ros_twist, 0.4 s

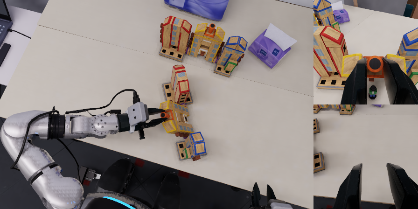R 236 -303 143, 87 24 -43, 25 -97 -2, 30. L 297 36 184, 61 -74 -28, -77 -63 -1, 19. Camera 137 -22 857, 26 12 -96, 43 -90 0

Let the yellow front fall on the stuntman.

right_twist: {linear: {x: 0.000, y: 0.000, z: 0.000}, angular: {x: 0.00, y: 0.00, z: 0.00}}
right_gripper: {position: 0.031}
left_twist: {linear: {x: -0.056, y: 0.071, z: -0.075}, angular: {x: 0.06, y: 0.06, z: 0.00}}
left_gripper: {position: 0.015}
